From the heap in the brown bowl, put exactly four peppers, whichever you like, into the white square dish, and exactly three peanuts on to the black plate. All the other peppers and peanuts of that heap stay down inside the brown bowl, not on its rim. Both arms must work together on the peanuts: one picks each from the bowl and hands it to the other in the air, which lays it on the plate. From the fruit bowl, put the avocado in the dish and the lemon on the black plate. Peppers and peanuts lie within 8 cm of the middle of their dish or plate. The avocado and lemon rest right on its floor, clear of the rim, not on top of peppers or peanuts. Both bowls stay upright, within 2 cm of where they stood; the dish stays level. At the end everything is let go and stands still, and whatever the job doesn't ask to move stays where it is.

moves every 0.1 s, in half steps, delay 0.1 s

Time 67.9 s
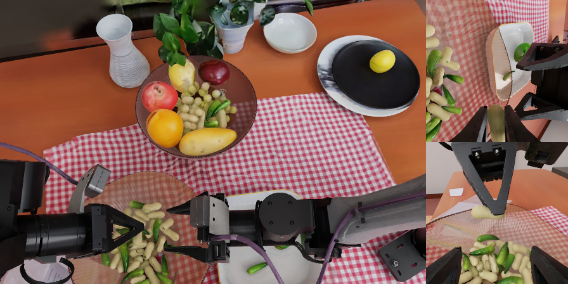C565 R485636273401515501502500600056 L473634274574565517566425502014

R488494498
R492496499
R492494499
R492494499
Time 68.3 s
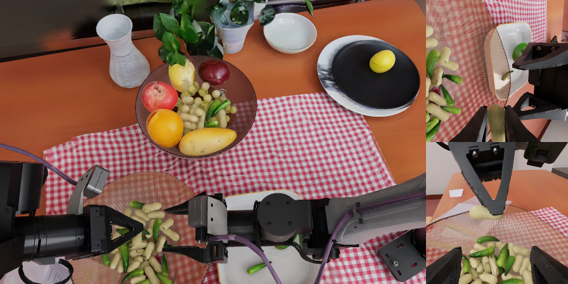C565 R484636273401514502502500600056 L473634274575564518565424501014

R492494499
R492494499
R492494499
R494496498
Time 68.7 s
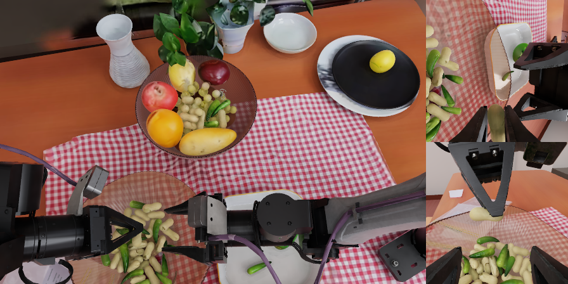C565 R484636273401514502502501600056 L473634274575564518565424501014

R496496499
hold
hold
hold
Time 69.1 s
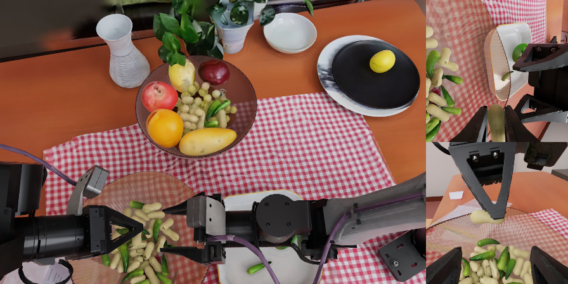C565 R483635273401513502502501600056 L473634274575564518565424500014

R498500499495502502495
R498498499490502503495
R498498495477506504492
R498496495466508506492
R496494492457512507492
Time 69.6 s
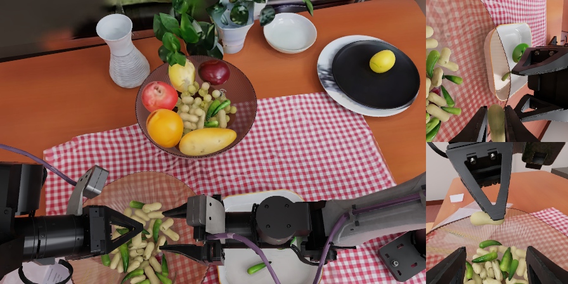C565 R483635272401512503504507600047 L473634274575564518565424500014

R495494496452514508492
R496492499448516508493
R498490499447516510500
R498492499445516510500
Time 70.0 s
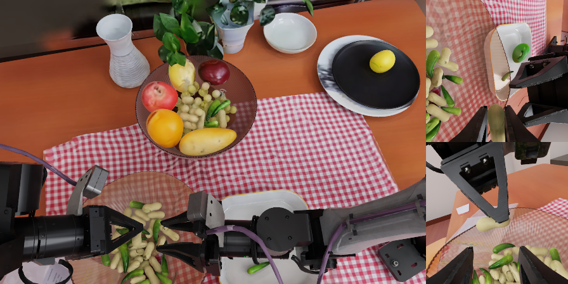C565 R482635270401509507509529595036 L473634274575564518565424500014

R498494499445516510500
R497494501445518510500
R497494501446518508500
R497496501446518508500
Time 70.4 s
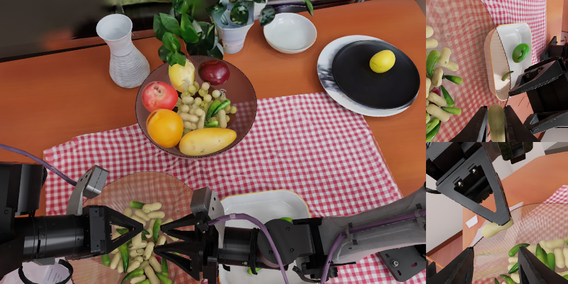C565 R482633269401507512514553584036 L473634274575564518565424500014

R497498501446518508500
R499504502447516506500
R499508502447516504500
R499512502448516502500
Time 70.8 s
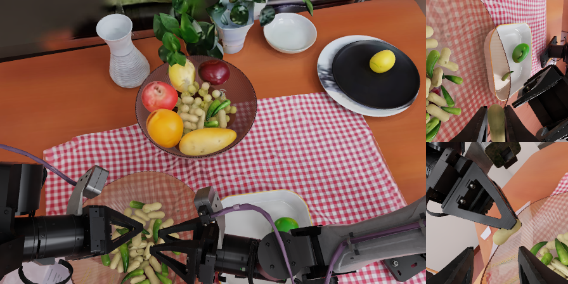C565 R481631268402504518515574565036 L473634274575564518565424500013

R499514502448516502500
R500514500446516501500
R500516500447516500500
R498516499447516500500
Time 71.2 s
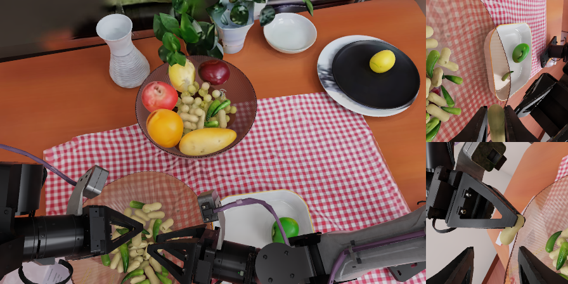C565 R480630267403504523515588546036 L473634274575564518565424500013

R498514499449516500500
R499512502448516502500
R499514502449516500500
R497514503449516500500
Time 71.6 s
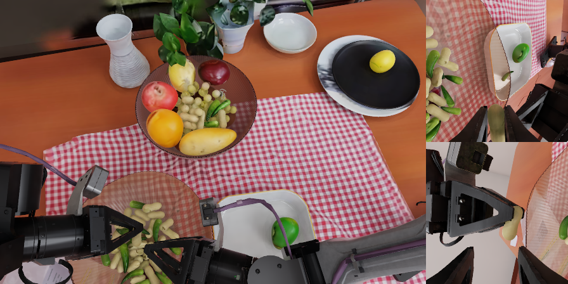C565 R479629265404507528513597520036 L473634274575564518565424500013

R495514502449516500500
R486518508456514499500
R481524510465512498500
R485530512479508494500
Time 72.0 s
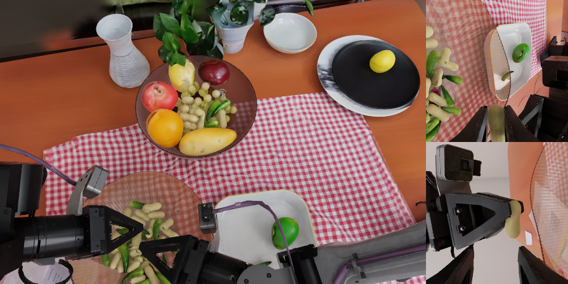C565 R477628265406511533508599491036 L473634274575564518565424500013

R486538514489506490500
R489538517496504488500
R487530517500504489500
R486526516501502492500
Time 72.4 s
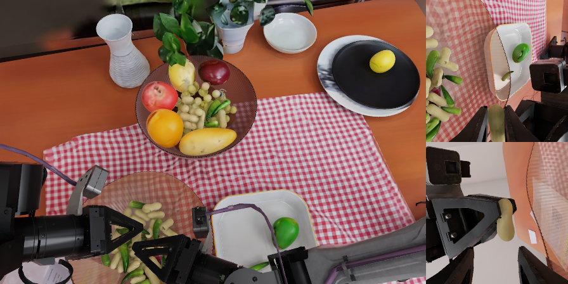C565 R474630264407513533508598483036 L473634274575564518565424500013

R486526520503502491500
R485526522503502491500
R489522517503502491500
R493518512503500492500
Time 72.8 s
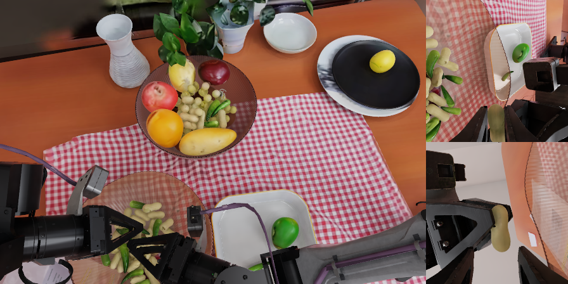C565 R472632265407513535508598483036 L473634274575564518565424500013

R498518512503500491500
R500518511503500491500
R500518511503500491500
R500518511503500491500
R500518511503500491500
R500518511503500491500
R500518511503500492500
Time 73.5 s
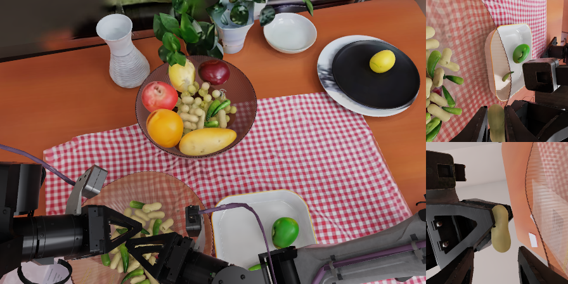C565 R471632265407513535508598482036 L472634274575564519565424501013

R500516511503500492500
R499512508504500495500
R500512506504500495500
R500510506
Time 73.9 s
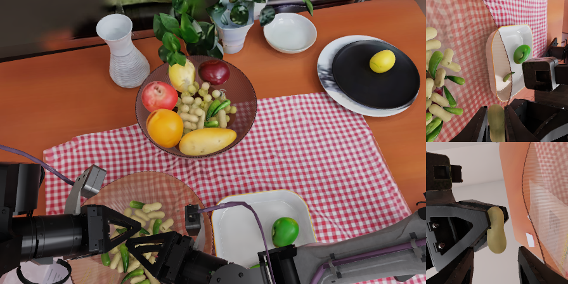C565 R471633266407515534510598483036 L472634274574564519565424501013

R500506506
R500504506
R500502506
R500502504
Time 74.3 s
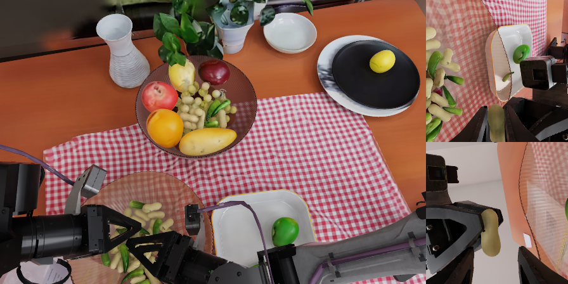C565 R471634266407516534511598483036 L472634274575564519565424501013

R500500504
R500500504
R500500504
R500500504
R500500504
R500500504
R500498504
R500498504
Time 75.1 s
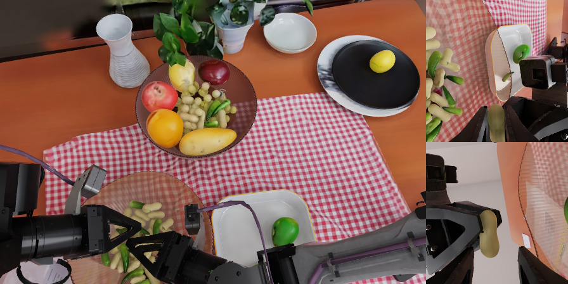C565 R471634266407516534512598484036 L472634274575564519565424501013

R502496507499502502495
R502494507499502502495
R501492509499502502493
R501490509
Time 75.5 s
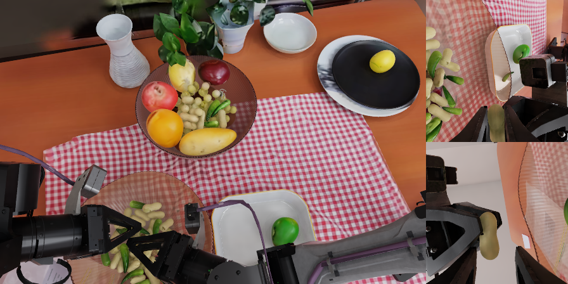C565 R471634267407516534512598484030 L472634274575564519565424501013

R502490507499502502492
R500490504499502502492
R500490504499502502492
R501490503500502500492
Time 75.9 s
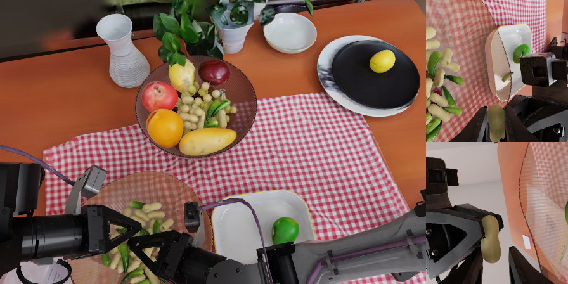C565 R471634267407516534511598484021 L472634274575564519565424501013

R503492503500502500492
R503494503500502500494
R503496503500502500494
R503496503500502500495
